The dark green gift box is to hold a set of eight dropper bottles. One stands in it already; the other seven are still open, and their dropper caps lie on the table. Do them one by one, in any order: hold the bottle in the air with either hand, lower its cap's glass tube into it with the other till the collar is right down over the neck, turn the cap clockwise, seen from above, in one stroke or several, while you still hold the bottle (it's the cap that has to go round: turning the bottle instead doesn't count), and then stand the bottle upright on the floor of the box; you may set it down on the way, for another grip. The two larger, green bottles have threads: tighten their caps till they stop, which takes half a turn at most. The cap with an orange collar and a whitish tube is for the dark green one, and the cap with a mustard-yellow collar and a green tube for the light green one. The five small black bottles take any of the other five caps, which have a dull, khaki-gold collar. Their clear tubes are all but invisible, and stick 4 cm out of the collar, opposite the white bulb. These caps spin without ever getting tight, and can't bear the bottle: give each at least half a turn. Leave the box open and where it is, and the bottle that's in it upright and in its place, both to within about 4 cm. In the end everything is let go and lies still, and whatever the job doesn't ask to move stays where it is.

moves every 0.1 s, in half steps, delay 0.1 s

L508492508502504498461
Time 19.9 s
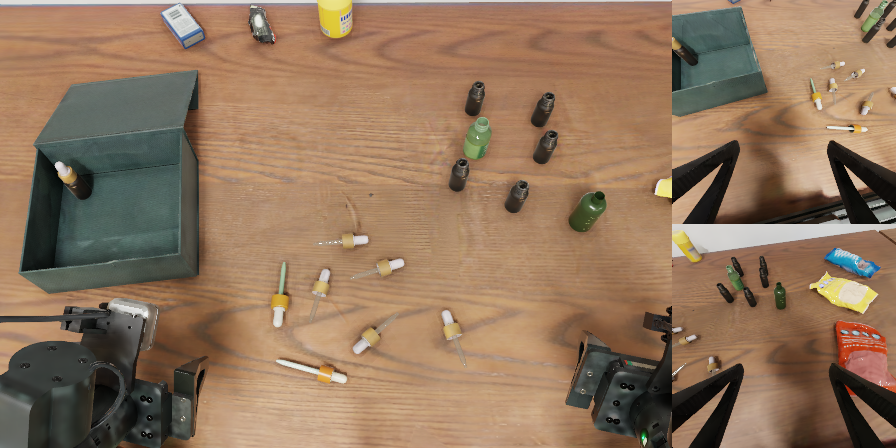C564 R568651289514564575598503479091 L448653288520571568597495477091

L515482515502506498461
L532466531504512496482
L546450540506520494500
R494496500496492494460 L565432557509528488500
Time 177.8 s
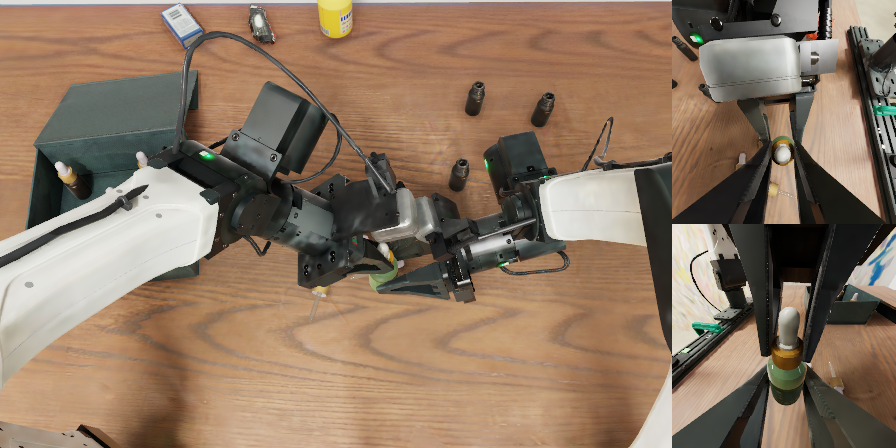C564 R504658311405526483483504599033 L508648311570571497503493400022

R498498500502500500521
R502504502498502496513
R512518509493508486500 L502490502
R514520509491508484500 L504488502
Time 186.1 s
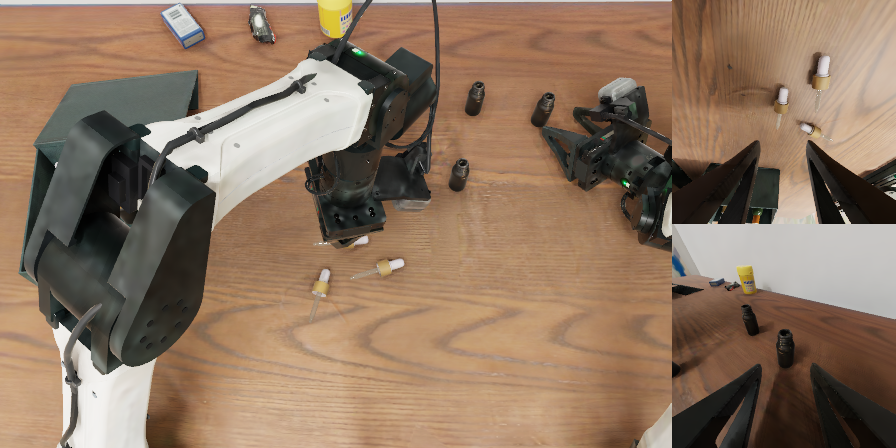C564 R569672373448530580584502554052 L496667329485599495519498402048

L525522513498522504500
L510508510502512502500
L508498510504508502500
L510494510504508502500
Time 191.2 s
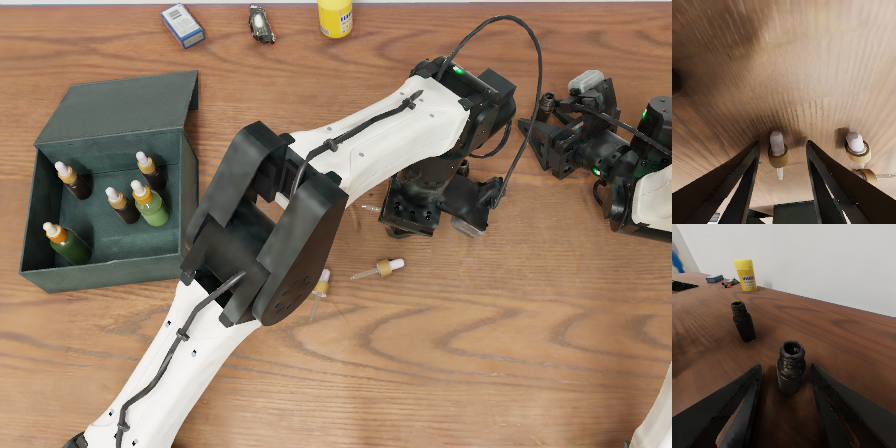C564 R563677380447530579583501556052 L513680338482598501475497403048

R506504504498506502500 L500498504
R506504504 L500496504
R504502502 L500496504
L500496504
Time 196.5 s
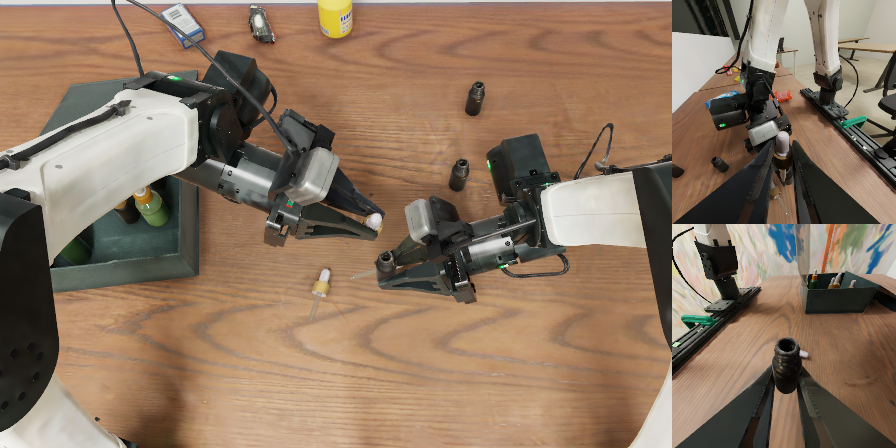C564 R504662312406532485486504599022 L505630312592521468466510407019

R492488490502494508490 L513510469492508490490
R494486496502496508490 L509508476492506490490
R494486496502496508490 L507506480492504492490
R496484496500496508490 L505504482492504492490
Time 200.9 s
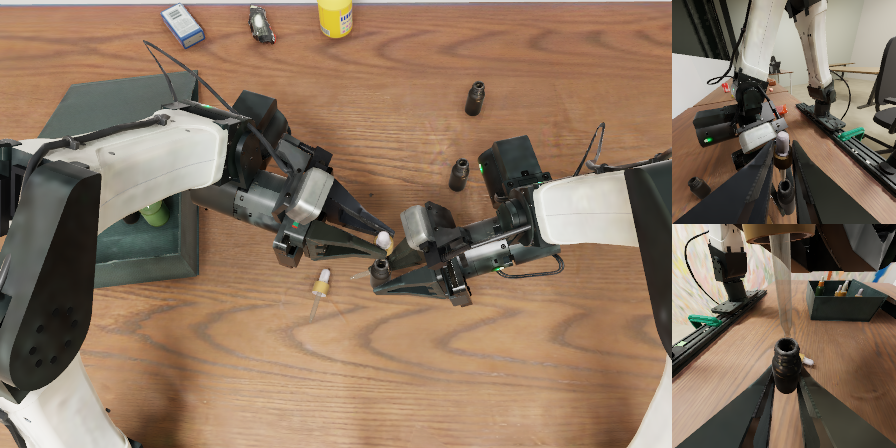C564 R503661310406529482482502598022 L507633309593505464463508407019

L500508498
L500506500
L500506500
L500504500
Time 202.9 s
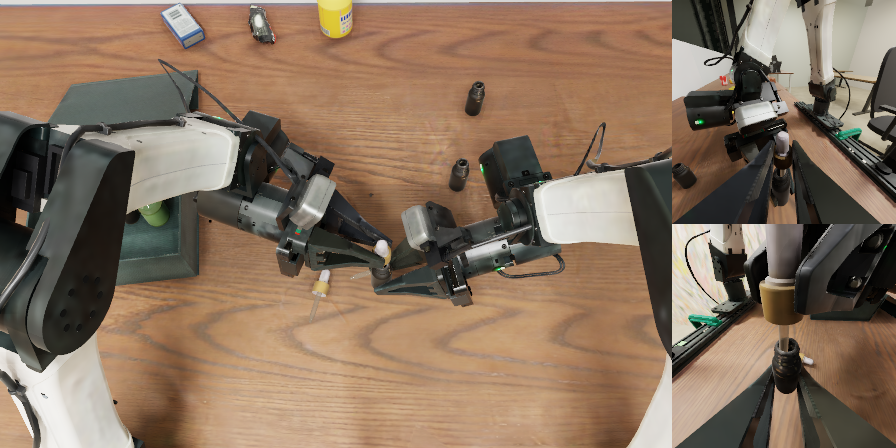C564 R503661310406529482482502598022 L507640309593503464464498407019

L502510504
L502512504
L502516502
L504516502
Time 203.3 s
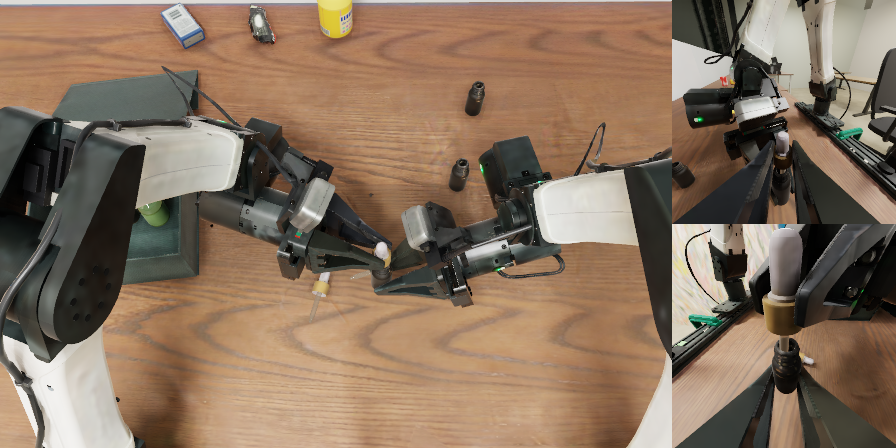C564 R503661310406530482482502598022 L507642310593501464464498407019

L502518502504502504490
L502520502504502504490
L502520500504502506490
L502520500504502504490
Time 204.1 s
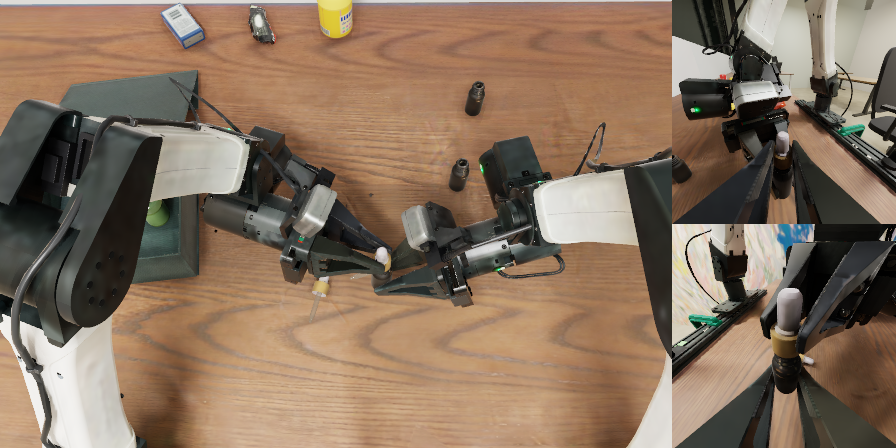C564 R503661310406530482482502598022 L507646310593501464464497407019

L500520498506502504490
L502514498506502504490
L502510498506502504490
L500510496504502504490
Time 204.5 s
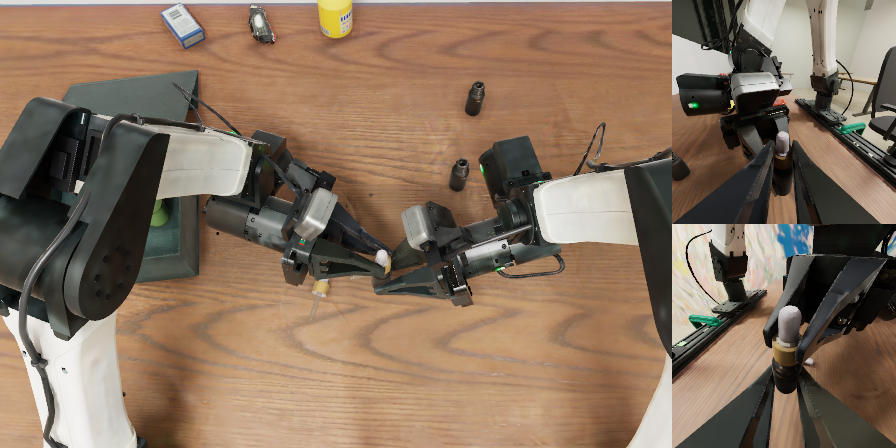C564 R503661310406529482482502598022 L507648310593501464464497407019

L500508496
L500506496
L500506498
L500506498
L500506498
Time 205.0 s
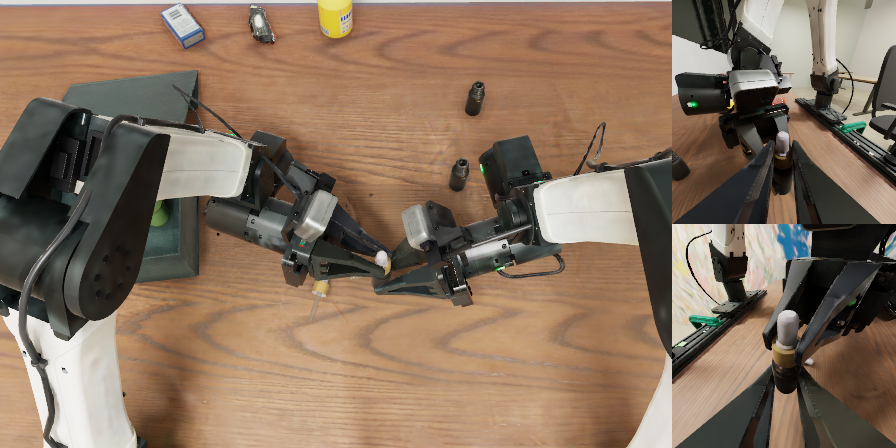C564 R503661310406529482482502598022 L507648310593502464464498407019

L500504498
hold
hold
hold
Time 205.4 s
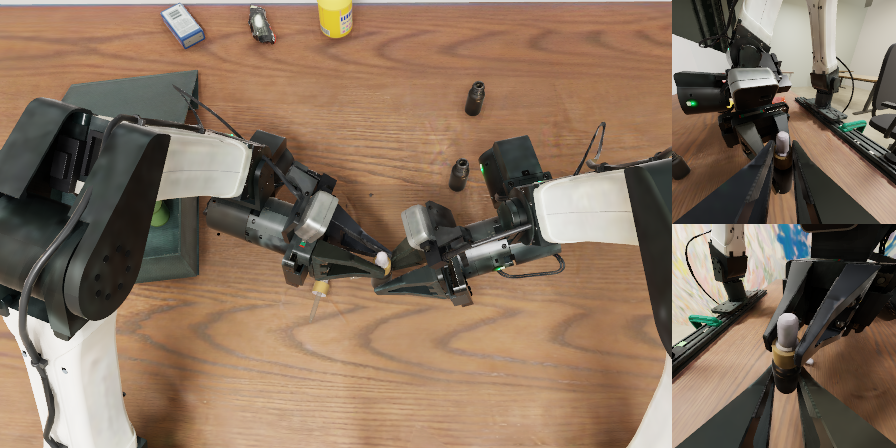C564 R503661310406530482482502598022 L507649310593502464464498407019

L498498498502500502524
L498494498502500502524
L496480510508500506515
L495462522516498505500
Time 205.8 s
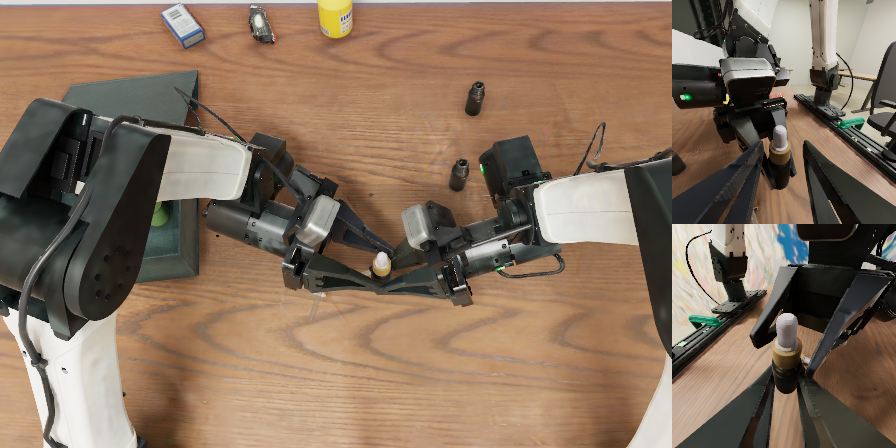C564 R503661310406529482482502598022 L506651309593506463463496407041

L481454529520498509512
L470452534521498513512
L459460528529494527506
L455466520538492540500
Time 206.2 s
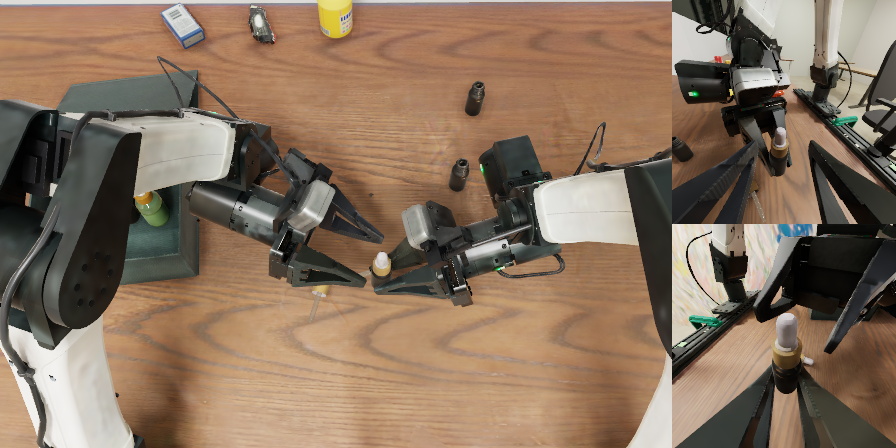C564 R503661310406529482482502598022 L502647312592518465465496407052

L472464501526478547500
L489478486508464548500
L497492478486442545500
L501496474474428539500
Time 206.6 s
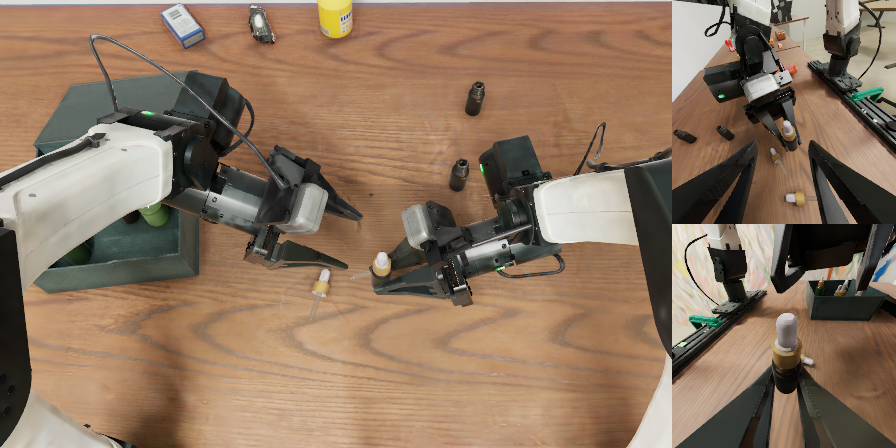C564 R503661310406529482482502598022 L498641312589544486478515404052

L501498476466410534500
L501500480465398528500
L499504488465388522500
L494506498467382518500
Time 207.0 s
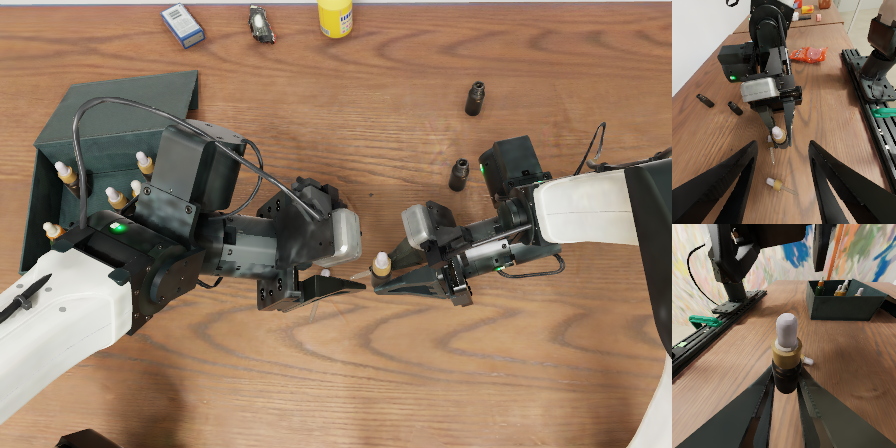C564 R503661310406529482482502598022 L501639305580557518516508402052

L497502514473380511500
L499494526482380507500
L502498536488380501500
L510490548498382494500
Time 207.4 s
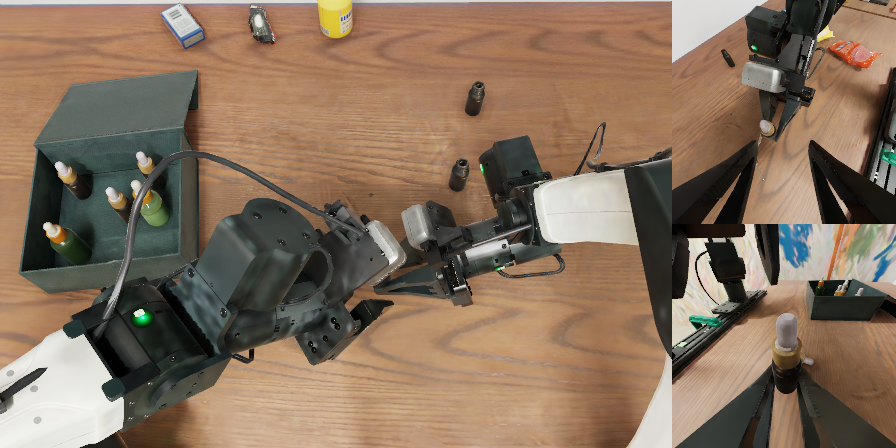C564 R503661310406529482482502598022 L504642302558568546561501421052

L507506566504396494494
L500524574506410494494
L497530562506440494488
L506524542508466492491
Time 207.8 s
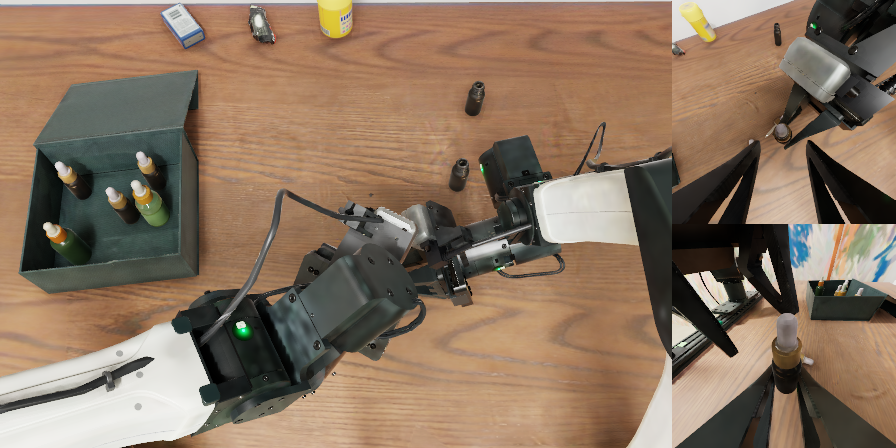C564 R503661310406529482482502598022 L504650310530570565590504456043

L511502525508484492500
L505504512504492498500
L500504506
L502502504
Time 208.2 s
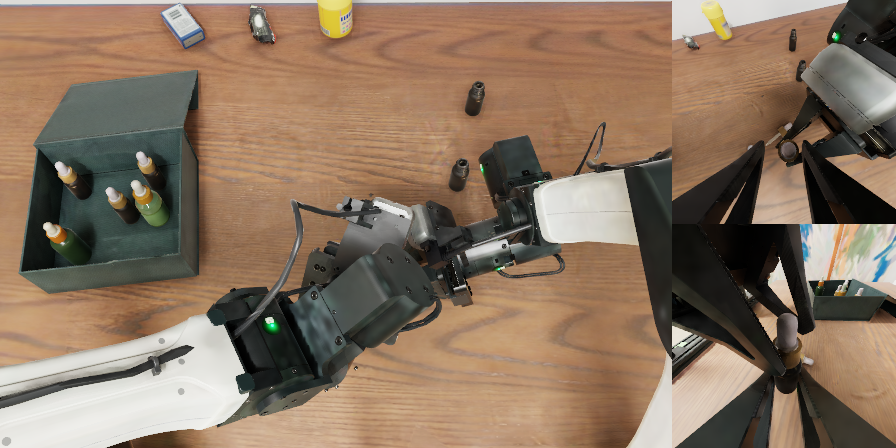C564 R503661310406529482482502598022 L505650313528566569592501461039

L502504504
L502504502
L502502502
hold
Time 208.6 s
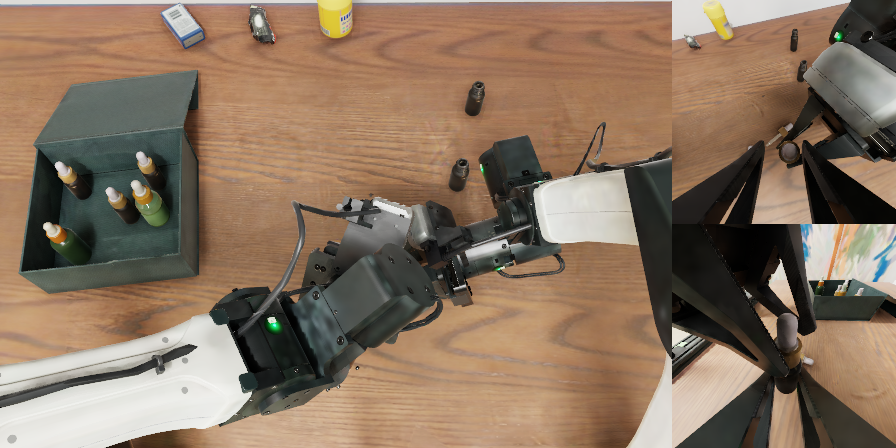C564 R503661310406529482482502598022 L505651313527566570592502462039

hold
L504498502
L504498502
L504496500
L504496500
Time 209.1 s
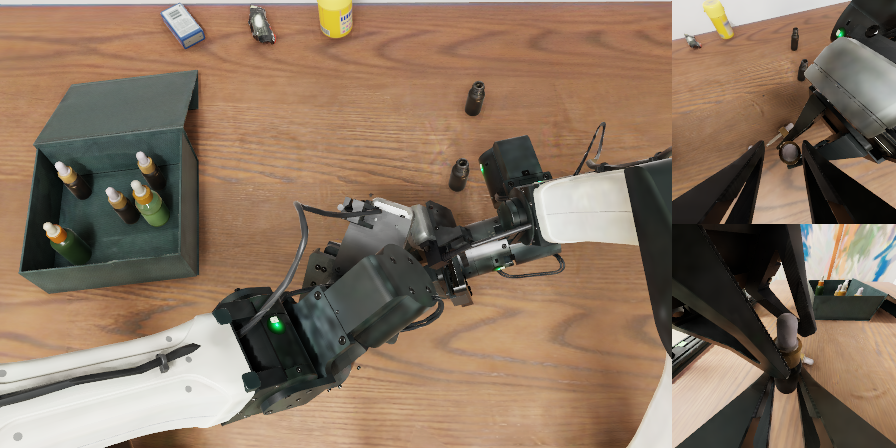C564 R503661310406529482482502598022 L505651313527566570593502462039

L504496500
L502496500
L502496500
L502496500
L502496500
L502496500
L502496500
L502496500
L502496500
L502496500
L502496500
L502496500
L508492498
L514490495
L510492496
hold
L496506500
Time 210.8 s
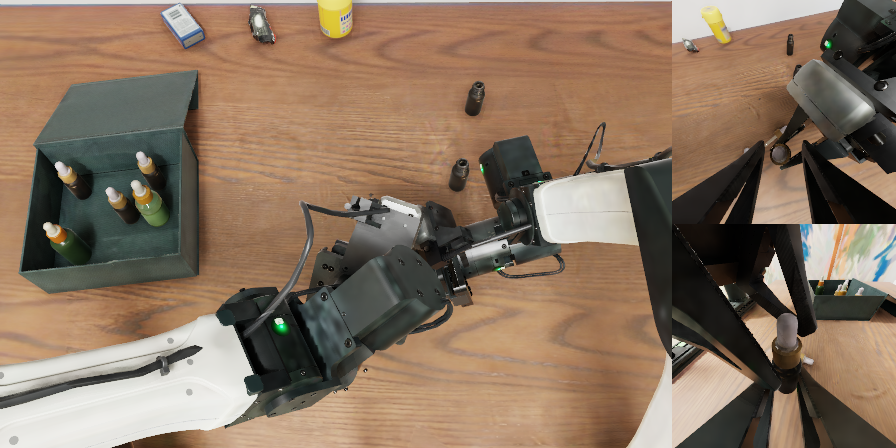C564 R503661310406529482482503598022 L507649313529565570592501461039

L496506500
L496506500
L498506500
L498506500
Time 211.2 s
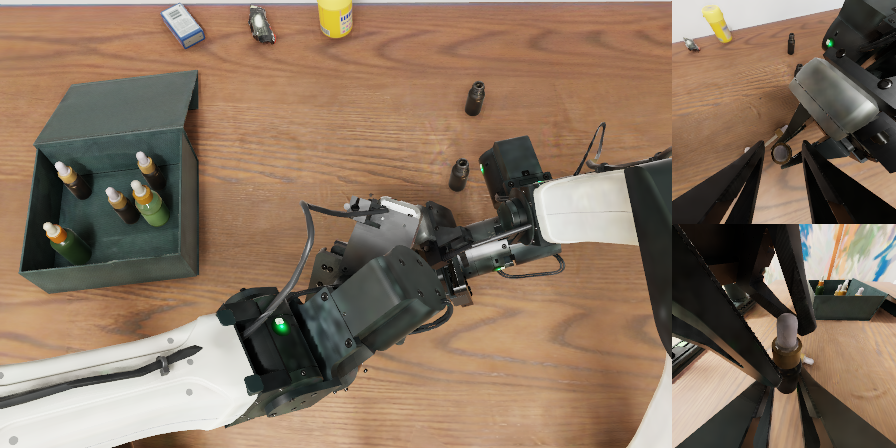C564 R503661310406529482482503598022 L507649313528566570592501462039

L498504500
hold
hold
L500502500498500500470
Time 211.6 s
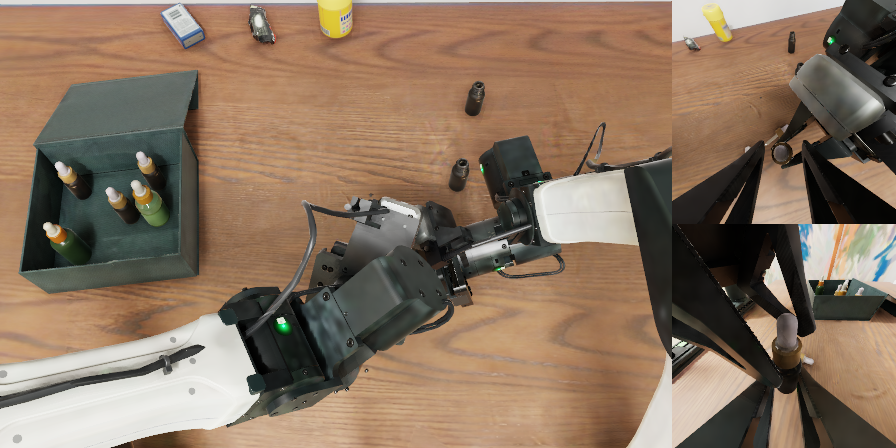C564 R503661310406529482482503598022 L507649313528566570592501462039

L500502500498500500470
L500500500500500500487
L500500500500500500491
L500500500500500500491
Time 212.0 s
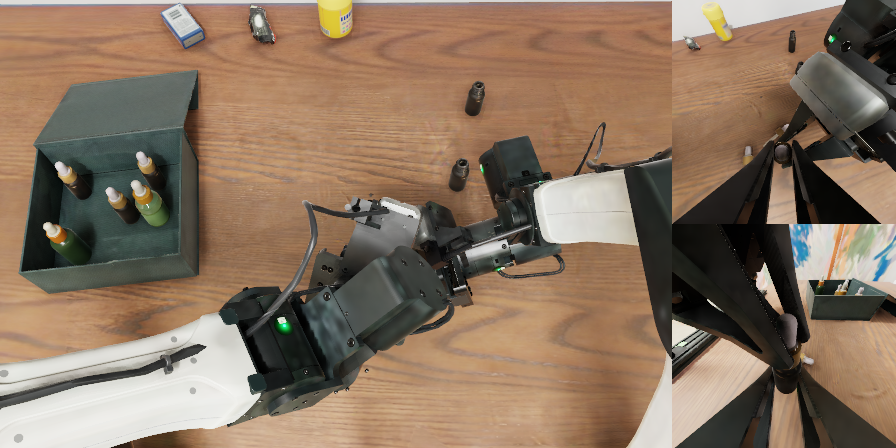C564 R503661310406529482482503598022 L506650313527566570593502462019

L500500500500500498491
L498506498500510498490
L494512494500520498490
L496514490500542498490
L495512486498560500490
L497512484498574504490
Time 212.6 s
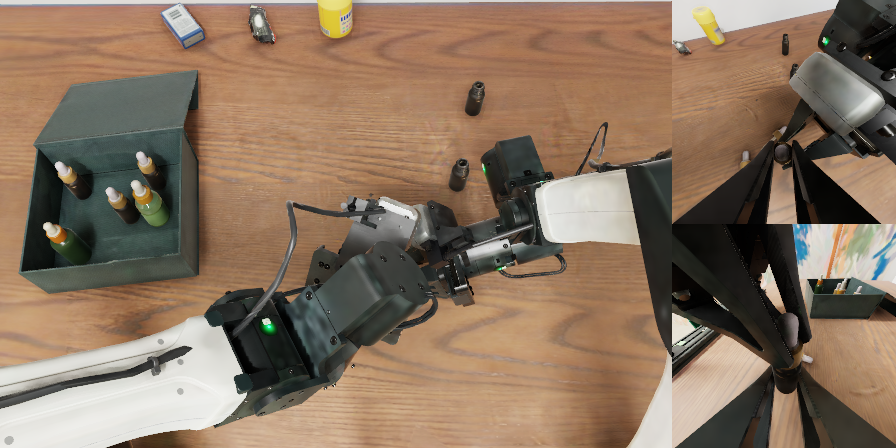C564 R504661311406530483483502598022 L507650313539565566587498450019

L497512482500580508490
L501510484504582508490
L505506488506584506490
R498496498 L505506488506584504490
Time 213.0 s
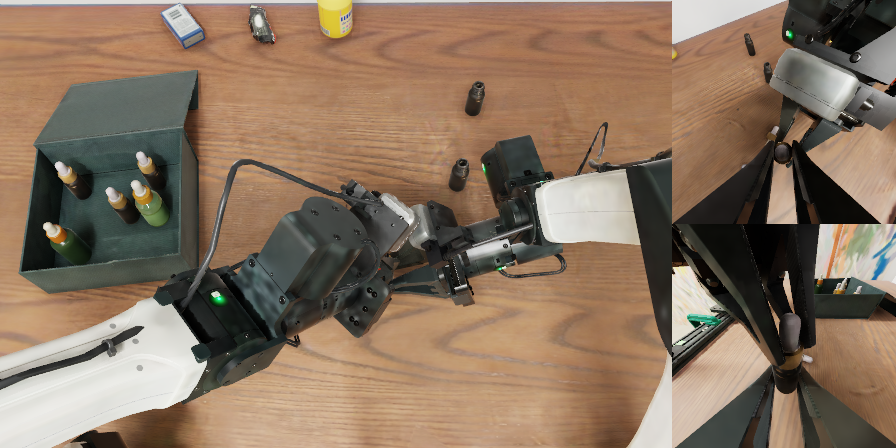C564 R504661311406530483483502598022 L508650313557566548567497426019

R498496498 L503504488506584504490
R498496498 L503504488508584502490
R498494498 L501502488510584500490
R498494498 L499502488510582498490
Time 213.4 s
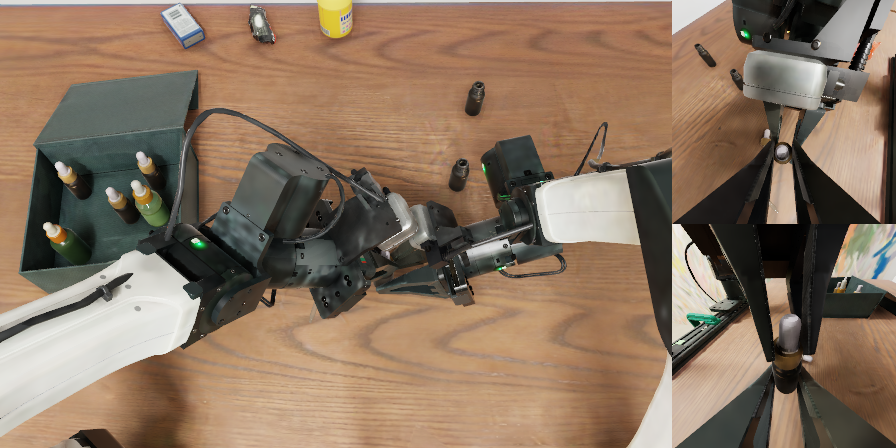C564 R504662311406531483483502599022 L508650312572567518529495404019

R498494498 L499502488510582496490
R500496498 L498504490512582493490
L498504492512582491490
L498506492514580489490
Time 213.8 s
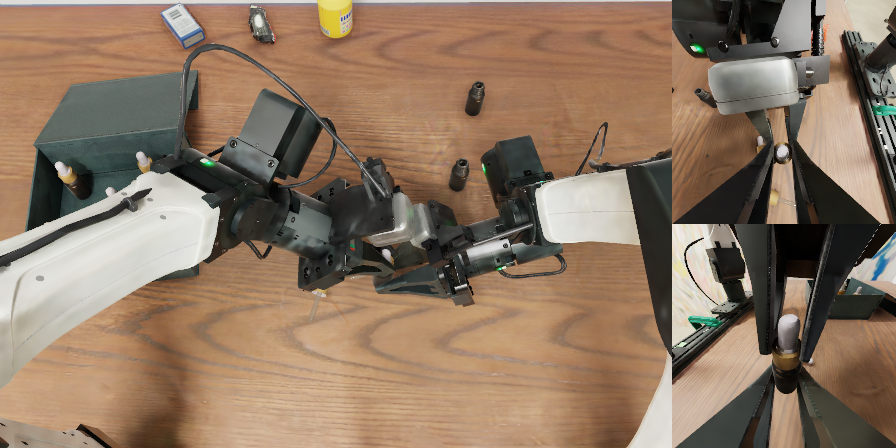C564 R504661311406529483483503598022 L508649311573567487489493401019

L496508494514580489490
L498510492516580489490
R500502504 L498510492515580487490
R500504504 L498508492513568487490
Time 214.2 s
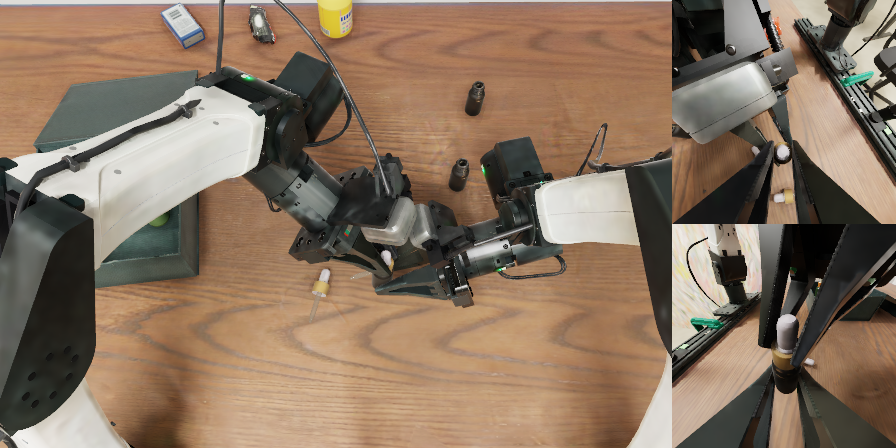C564 R503661310406528482482503598022 L508649309562567460452492413019

R502504504 L500508490511556485490
R502504504 L498504496511536487524
R502502504 L498500500510522490524
R502502504 L496496506508510492515
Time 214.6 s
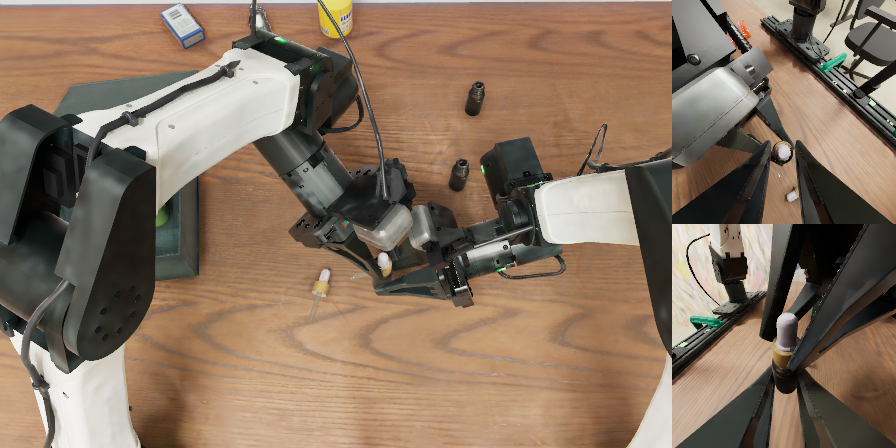C564 R503661310406528482482502598022 L507649309554567450435497425041

R500502504 L494494510504504494500
L487480513500502494512
L483468515500500494512
L475458519500494492506
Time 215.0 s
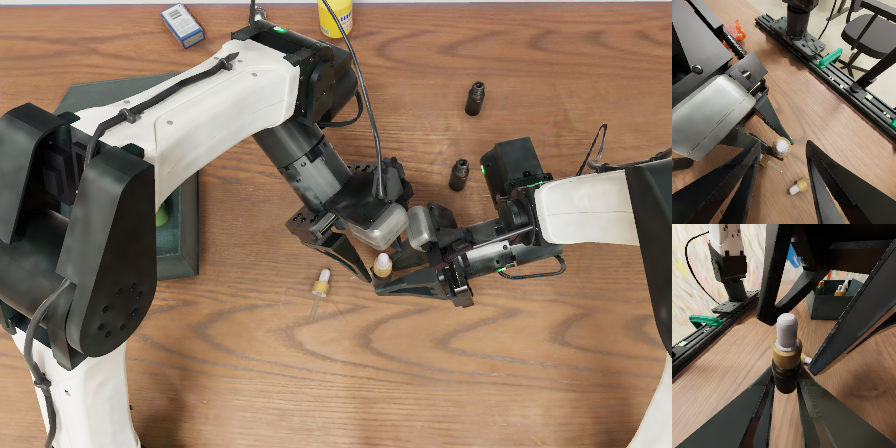C564 R503661310406529482482502598022 L505647310553568449433497426052

L471454517500490490500
L476460509502470490500
L486464501504448490500
L495466476500430492500
